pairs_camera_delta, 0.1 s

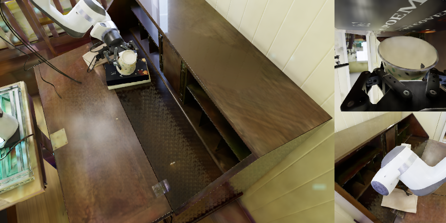R -164 -200 928, 52 80 -29, 85 -45 28, 75. Camera 778, 0 -55 -84

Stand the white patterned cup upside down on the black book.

position x=-6 y=-5 z=+17 rotation rx=-0.3 ry=-1.2 rz=-0.4 grip=-1
